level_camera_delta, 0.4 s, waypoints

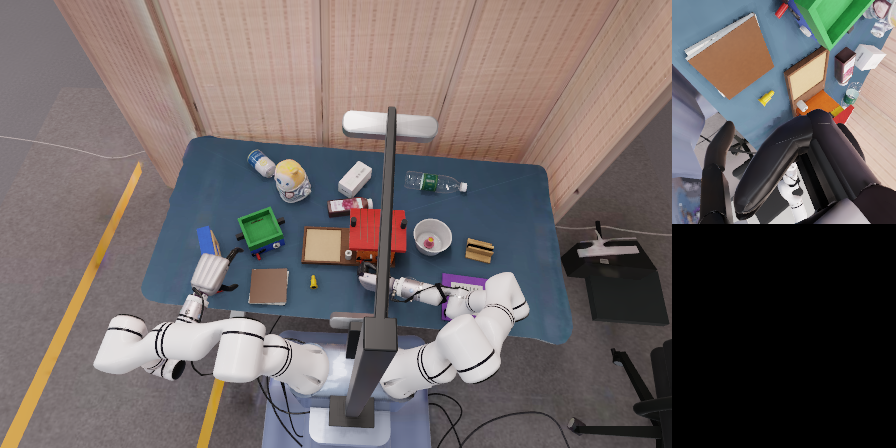R 123 1233 562, -5 48 87, -94 27 -20, 36, tips -18 90 125, -33 120 148, -32 73 91, -46 74 76, -62 80 65. L -277 1109 479, 67 66 34, 17 -59 79, 95, tips 24 70 138, 38 150 148, 35 74 84, 48 75 70, 64 78 60. Camera 1301, 1 87 49, 100 -1 0

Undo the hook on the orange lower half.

R499483481500499500499t500500500i500500500 L545499524489501491457t496514489i503479501
